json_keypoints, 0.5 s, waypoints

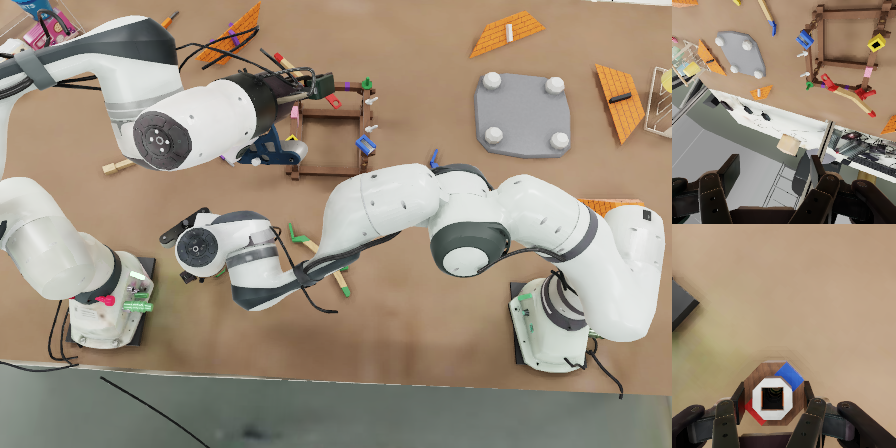R 50 289 54, 20 17 -97, 67 -75 0, 57. L 254 54 508, 70 -41 -59, 17 89 -42, 72. Camera -262 -6 1205, 35 0 -94, 5 -100 2
{"right": {"points": [27.0, 267.9, 170.3, 25.0, 317.3, 54.4, 76.0, 259.9, 54.5]}, "left": {"points": [170.3, 103.2, 579.1, 261.7, 94.9, 489.1, 246.1, 13.0, 527.8]}}

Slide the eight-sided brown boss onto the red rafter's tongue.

{"right": {"points": [25.9, 265.8, 215.5, 36.8, 299.8, 99.5, 61.5, 272.1, 99.6]}, "left": {"points": [170.2, 103.2, 579.0, 261.7, 94.9, 489.2, 246.2, 13.2, 527.8]}}
